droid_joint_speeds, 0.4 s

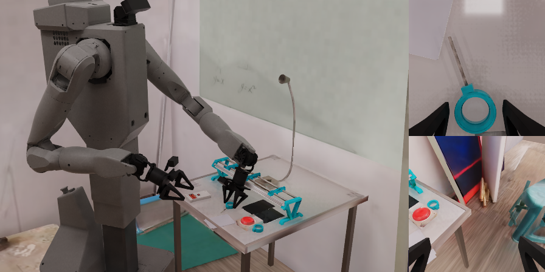R joints 31 -4 -3 125 -5 -26 0, 446 -252 200, 93 0 -37, 0 -100 -1, 89. L joints 35 28 -59 -71 -19 -3 74, 529 45 17, -24 -37 -90, -84 54 0, 55. Camera 994 -1602 950, -31 89 -34, 94 33 0

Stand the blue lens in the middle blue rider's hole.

[0.00, 0.00, 0.00, 0.00, 0.00, 0.00, 0.00, 0.01, 0.00, 0.00, 0.00, 0.00, 0.00, 0.00, 0.00, 0.59]
